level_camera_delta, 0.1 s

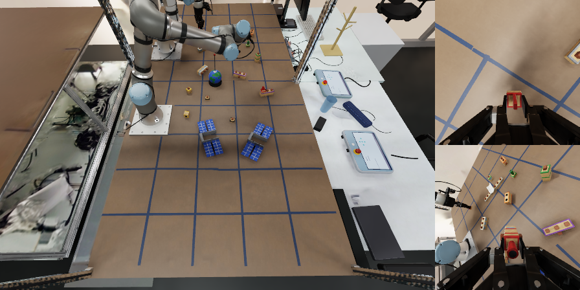R 79 770 1192, -16 76 64, 61 58 -54, 31. L -166 929 1745, 0 100 0, 55 0 -84, 30. Camera 991, -1 87 49, 100 1 0

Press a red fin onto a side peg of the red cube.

R490492513499522521469 L500500500500500500470
